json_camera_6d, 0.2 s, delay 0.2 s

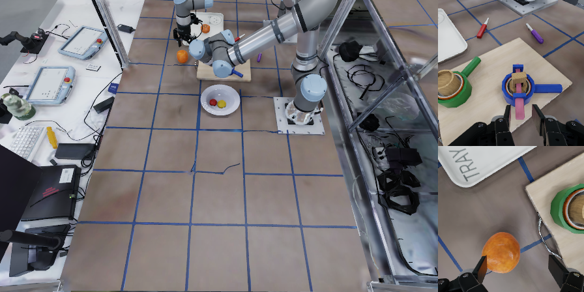R -198 -587 1345, -4 49 87, 86 46 -22, 82. L 13 -458 1250, 37 -11 92, 81 53 -26, 30. Camera 1000, 3 -48 -88
{"right": {"position": [-0.198, -0.587, 1.345], "rotation": [0.507, -0.743, 0.436, 0.861, 0.460, -0.216], "gripper": 0.082}, "left": {"position": [0.013, -0.458, 1.250], "rotation": [0.462, -0.840, -0.285, 0.807, 0.532, -0.258], "gripper": 0.030}}

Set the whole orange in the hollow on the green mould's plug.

{"right": {"position": [-0.228, -0.584, 1.353], "rotation": [0.507, -0.749, 0.427, 0.861, 0.457, -0.222], "gripper": 0.082}, "left": {"position": [0.013, -0.457, 1.250], "rotation": [0.461, -0.840, -0.286, 0.807, 0.531, -0.258], "gripper": 0.031}}
